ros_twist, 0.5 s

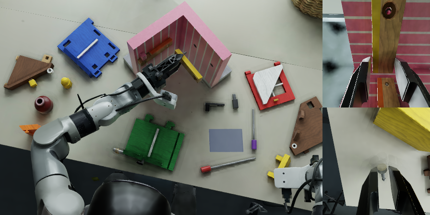R 194 -387 23, 2 -10 -99, 98 19 0, 13. L 408 -12 140, 75 -66 0, 0 0 -100, 30. Camera 77 -32 936, 25 5 -97, 20 -98 0

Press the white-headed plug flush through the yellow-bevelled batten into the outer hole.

right_twist: {linear: {x: 0.040, y: 0.035, z: 0.070}, angular: {x: 0.03, y: -0.12, z: 0.03}}
right_gripper: {position: 0.000}
left_twist: {linear: {x: 0.031, y: -0.027, z: 0.001}, angular: {x: 0.01, y: 0.01, z: 0.02}}
left_gripper: {position: 0.000}
